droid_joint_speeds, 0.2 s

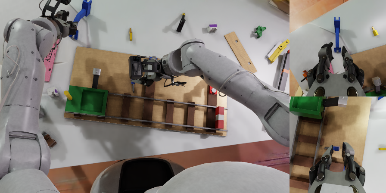R joints -30 -81 11 -54 -52 -42 22, 427 117 44, -3 71 -70, 100 4 0, 28. L joints 49 -59 -69 -59 54 -24 -40, 607 336 95, 63 -28 -72, -40 -92 0, 26. Camera 155 195 868, 23 -14 -96, -3 -99 14

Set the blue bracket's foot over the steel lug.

[0.02, 0.23, 0.06, -0.32, 0.14, 0.00, 0.19, 0.77, 0.00, 0.00, 0.00, 0.00, 0.00, 0.00, 0.00, 0.78]
